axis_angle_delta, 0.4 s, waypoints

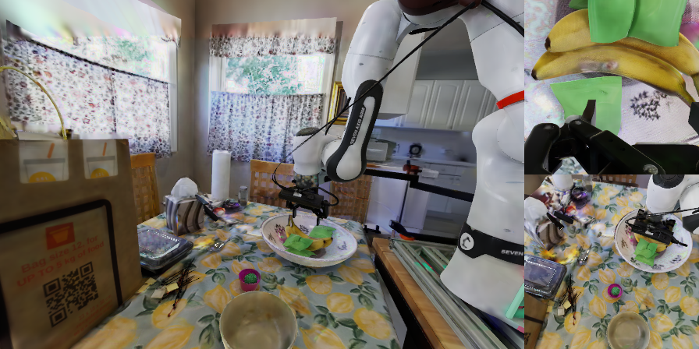R 361 -293 100, -9 -33 -94, 94 -34 3, 87. Camera 413 462 414, 16 -97 -20, -98 -18 8

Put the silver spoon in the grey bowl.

position: 15.2 4.2 0.4; rotation: 0.98 -0.19 -0.02 11.5; gripper: 8.8
